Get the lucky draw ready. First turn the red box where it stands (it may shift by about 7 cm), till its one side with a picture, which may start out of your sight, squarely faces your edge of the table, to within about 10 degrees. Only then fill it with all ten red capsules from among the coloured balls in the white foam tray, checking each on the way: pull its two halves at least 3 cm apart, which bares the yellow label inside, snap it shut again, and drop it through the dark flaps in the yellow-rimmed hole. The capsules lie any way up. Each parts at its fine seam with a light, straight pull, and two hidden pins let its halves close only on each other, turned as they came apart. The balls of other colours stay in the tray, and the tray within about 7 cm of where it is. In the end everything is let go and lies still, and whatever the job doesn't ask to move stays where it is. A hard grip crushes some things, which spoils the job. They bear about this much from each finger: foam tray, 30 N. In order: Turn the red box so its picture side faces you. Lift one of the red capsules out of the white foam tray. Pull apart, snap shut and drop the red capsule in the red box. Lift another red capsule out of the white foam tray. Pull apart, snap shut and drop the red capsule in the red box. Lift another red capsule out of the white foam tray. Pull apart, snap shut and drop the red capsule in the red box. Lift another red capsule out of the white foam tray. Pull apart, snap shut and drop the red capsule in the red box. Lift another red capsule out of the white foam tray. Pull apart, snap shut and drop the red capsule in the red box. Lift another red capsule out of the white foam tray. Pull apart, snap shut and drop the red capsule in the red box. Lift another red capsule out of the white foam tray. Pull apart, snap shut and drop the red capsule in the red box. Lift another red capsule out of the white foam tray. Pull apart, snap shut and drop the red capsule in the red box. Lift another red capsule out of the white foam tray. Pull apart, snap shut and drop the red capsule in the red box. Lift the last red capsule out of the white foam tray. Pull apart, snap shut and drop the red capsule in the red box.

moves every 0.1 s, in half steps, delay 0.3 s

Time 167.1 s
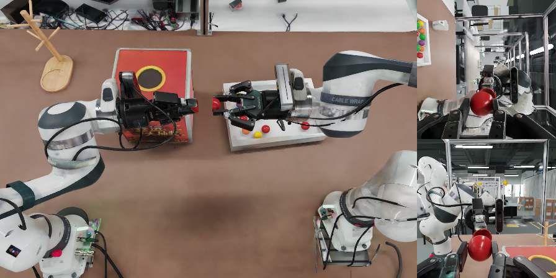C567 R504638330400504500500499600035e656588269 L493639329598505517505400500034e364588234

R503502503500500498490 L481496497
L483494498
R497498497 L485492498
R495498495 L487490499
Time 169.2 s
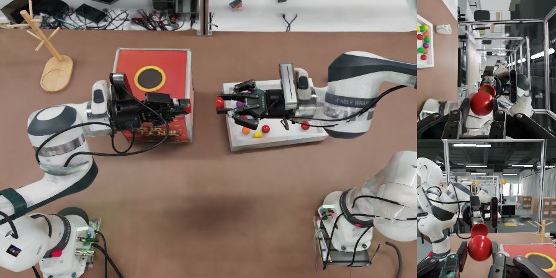C567 R506638331400505501501499600035e657589267 L488638329598506520506400501034e361590229

hold
hold
R491494488499492504490 L517496494501506496490
R480490478499484511490 L531492484502514491490
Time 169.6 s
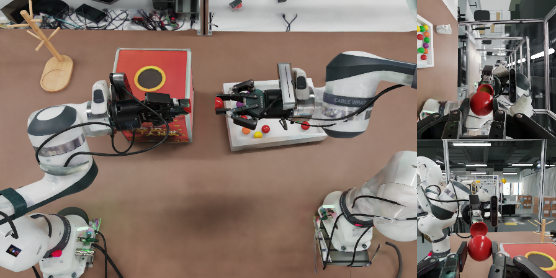C567 R505639331400506501501499600035e656589268 L488638329598506520506400501034e361590229

R469490475499482511490 L543490481501518487490
R464494480499484511490 L550494485503520487490
R468498489500490506490 L543498497502514491490
R474500496501494504490 L534502506503508495490
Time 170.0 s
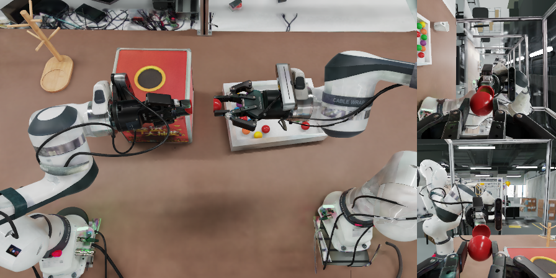C567 R504637329400503496496499600035e655588268 L490637327598504517504400501034e362590229

R484500500 L523502509503504497490
R490498501 L516500506505504497490
R496498499 L511498501505502497490
L508498500506502499490
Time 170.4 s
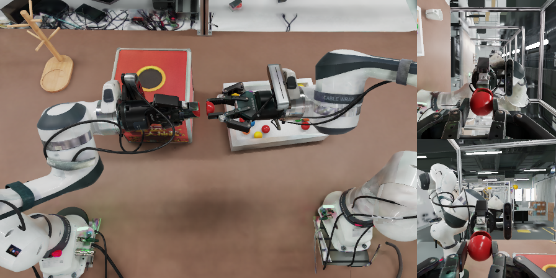C567 R499637327400499490490501600035e651587271 L495637326599501511500400502034e364588234

L508500500506502499490
L508500500506502499490
L506500500
L505502503
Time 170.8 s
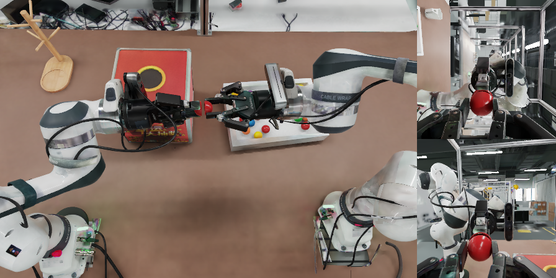C567 R498637327400499490490501600035e650587271 L496637326599500511500400502034e365588235

L505502503
L502500501
hold
hold
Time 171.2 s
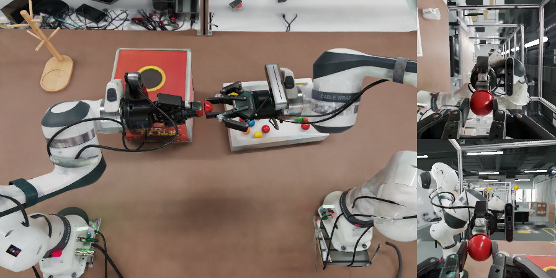C567 R498637327401499490490499599035e650587272 L496637326600500510500400500034e365587236

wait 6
L498498500
R502500500 L498498500
L498498500
hold
hold
hold
hold
R504500499 L496498499
R506500499 L494498500
R506500500 L494498500
R506500500 L494500500
R506500500 L494500500
R506500500 L494500500
R506498500 L494500500
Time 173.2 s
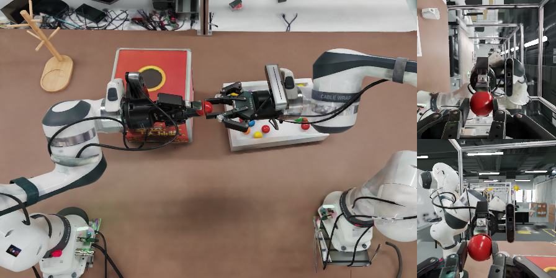C567 R498637327401499490490499599035e650587272 L496637326600500510500400500034e366587236

R506498500 L495500497
R506498500 L495500497
R506498500 L495500497
R506496500 L497500497
R506496500 L497500495
R504496501 L497500495
R504498501 L497500495
L497500497
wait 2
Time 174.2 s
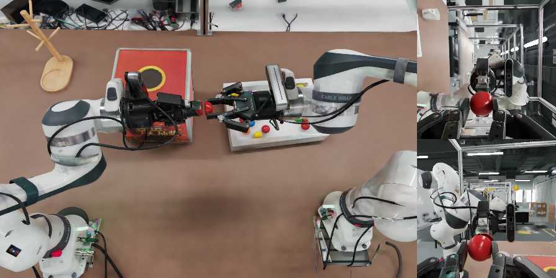C567 R499637327401499490490499599035e651587272 L496637326600499510499400500034e365587236

hold
hold
hold
hold
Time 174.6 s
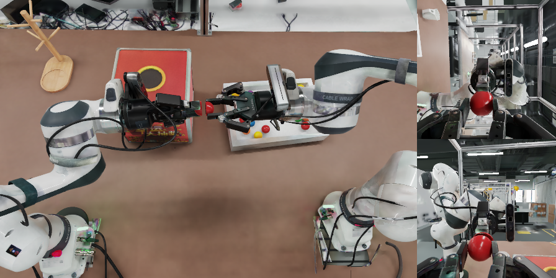C567 R499637327400499490490499600035e651587272 L496637326599499510499400500034e365588236

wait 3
R496500499 L504500499
R493500498 L508500500
R493500498 L508500500
R493500498 L508500500
R493500498 L508500500
R493500498 L508500500
R493500498 L508500500
R494500500 L506500500
R494500501 L505500503
R495500503 L505500505
R495500503 L503500505
R495500503 L503502505
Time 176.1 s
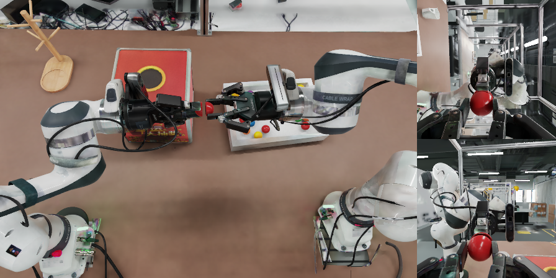C567 R499637326401499490490499599035e651587272 L496637325600500510500400500034e365588236

R495500503 L503504505
R495500503 L503504503
R495500503 L503504503
R495502503 L501504506
